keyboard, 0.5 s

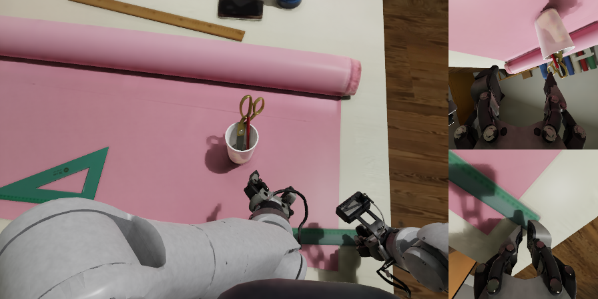R 324 812 118, -18 95 26, 82 0 57, 7. L 98 704 217, 13 70 71, -84 -31 45, 69. Camera 855, 0 92 39, 100 0 0

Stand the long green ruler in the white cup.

R> x1 L> d3 f24 s38 k11 e15 j9
